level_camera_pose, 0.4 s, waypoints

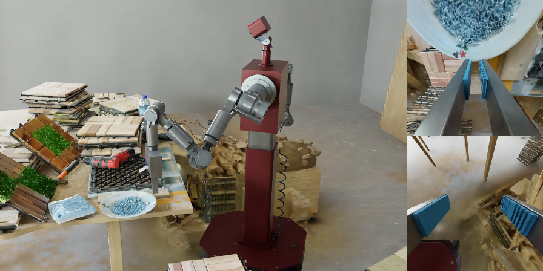R 12 922 2533, -68 70 22, 33 2 95, 74. L -189 782 1539, 1 100 0, -25 1 97, 11. Base. Camera 868, 0 34 94, 100 0 0
R503730883432570522533502595074 L453695635501600500475501597011 B500500500

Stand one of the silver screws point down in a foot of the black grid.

R503730883432570522533501594074 L453696635500600500476500597011 B513498485
